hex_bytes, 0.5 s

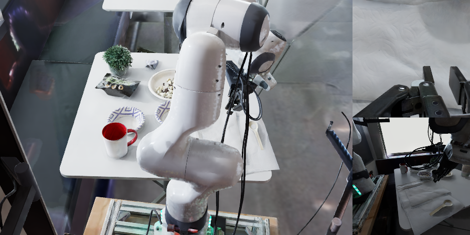R 217 965 1032, -36 93 -6, -15 0 99, 23. Camera 1063, 1 70 71, 100 -1 0

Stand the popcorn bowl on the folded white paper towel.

8EE8E68557CF8F839CBB7
